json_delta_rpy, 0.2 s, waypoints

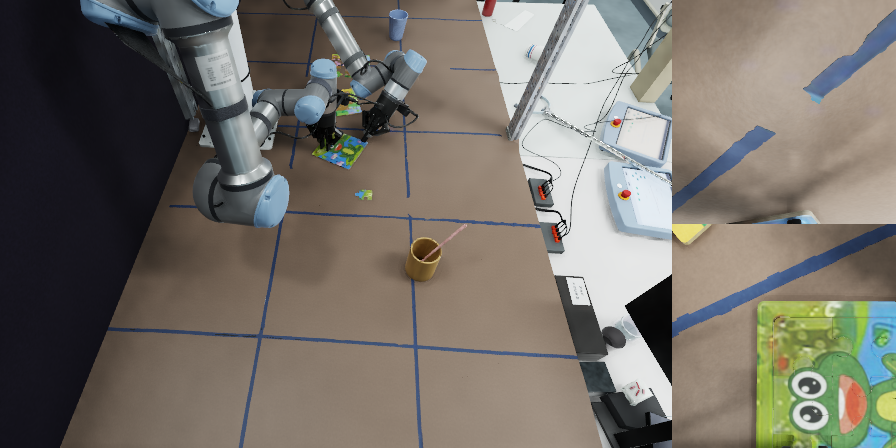R 312 -126 24, 0 0 -100, 90 -44 0, 21. L 450 -76 19, -49 -43 -76, 66 -75 0, 0. Camera 408 -1134 1004, -3 57 -82, 100 5 0

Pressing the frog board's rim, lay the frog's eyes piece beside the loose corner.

{"right": {"position": {"x": -0.9, "y": 0.0, "z": -4.0}, "rotation": {"roll": 0.1, "pitch": 0.1, "yaw": 0.0}}, "left": {"position": {"x": -0.5, "y": 2.1, "z": -3.7}, "rotation": {"roll": 0.7, "pitch": 0.0, "yaw": 0.3}}}
